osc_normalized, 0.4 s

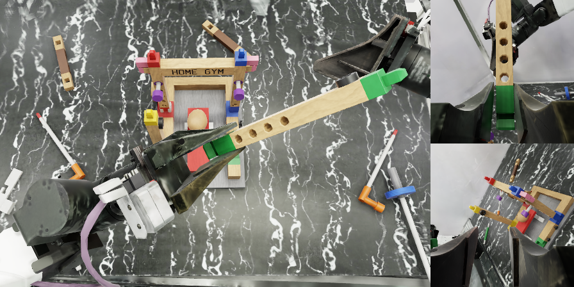R 365 -185 336, 52 84 -16, 50 -45 -74, 38. L 217 -46 380, 35 -86 36, -80 -48 -37, 20. Camera 61 -27 803, 34 0 -94, 4 -100 2

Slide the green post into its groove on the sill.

[0.002, 0.002, 0.000, 0.005, -0.003, 0.001, 0.15, 0.241, -0.152, 0.007, -0.059, 0.136, 0.110, 0.86]
